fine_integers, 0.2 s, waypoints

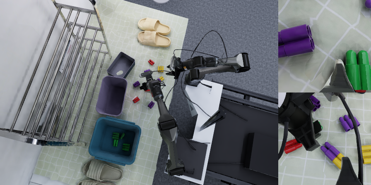R 171 -275 134, 65 7 -75, 10 -100 -1, 41. L 277 -182 18, 18 -25 -95, -83 -55 -1, 43. Camera 239 219 1309, 6 -25 -97, -97 -26 0
17140,-27535,13355,-28966,-1342,-10828,4068,27682,-18198,1841,26159,-14065,4254,4300

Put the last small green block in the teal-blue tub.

17141,-27534,13355,-28981,-1371,-10831,4164,28262,-18162,1636,26236,-13805,4356,0
